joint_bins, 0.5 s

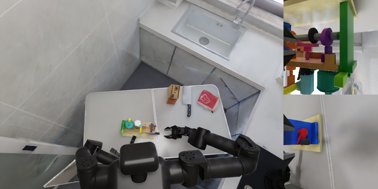R joints -41 -90 87 -131 148 -10 -22, 222 -210 142, 10 65 -76, -99 17 1, 39. L joints -35 26 -126 -108 -163 -72 -94, 209 33 93, 89 -46 -2, 1 -3 100, 15. Camera 76 -20 1373, 35 -2 -93, -8 -100 0

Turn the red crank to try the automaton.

done
